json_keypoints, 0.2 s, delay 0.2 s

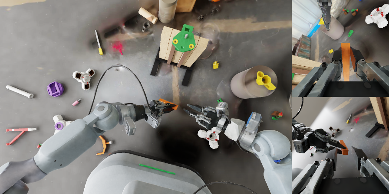R 323 -63 266, 21 88 -42, 68 -44 -58, 32. L 314 -11 221, 33 -84 -43, -77 3 -64, 17. Camera 289 69 967, 5 7 -100, 23 -97 -5
{"right": {"points": [297.3, -169.2, 317.0, 304.9, -51.9, 281.4, 340.8, -75.1, 251.1]}, "left": {"points": [274.5, 89.7, 273.6, 299.5, -10.5, 209.7, 328.0, -11.5, 233.3]}}

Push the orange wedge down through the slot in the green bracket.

{"right": {"points": [303.7, -158.0, 309.9, 305.9, -39.7, 277.5, 341.5, -60.3, 246.1]}, "left": {"points": [285.1, 100.6, 279.5, 316.3, -2.6, 226.0, 330.5, -3.7, 240.1]}}
